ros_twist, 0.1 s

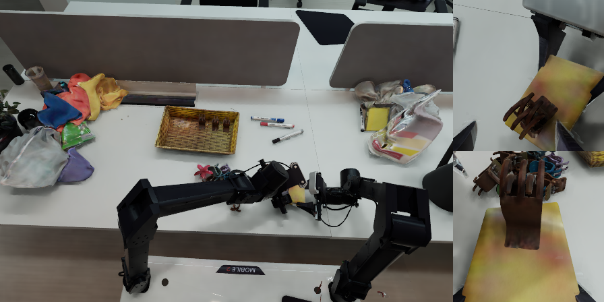R 286 -180 53, 15 91 -38, 99 -17 -2, 60. L 286 -122 132, 52 -52 -68, -85 -42 -32, 49. Camera -113 45 896, 56 2 -83, 5 -100 1

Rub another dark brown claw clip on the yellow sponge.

right_twist: {linear: {x: 0.000, y: 0.000, z: 0.000}, angular: {x: 0.00, y: 0.00, z: 0.00}}
right_gripper: {position: 0.021}
left_twist: {linear: {x: 0.031, y: 0.013, z: -0.008}, angular: {x: 0.21, y: 0.64, z: -1.03}}
left_gripper: {position: 0.050}
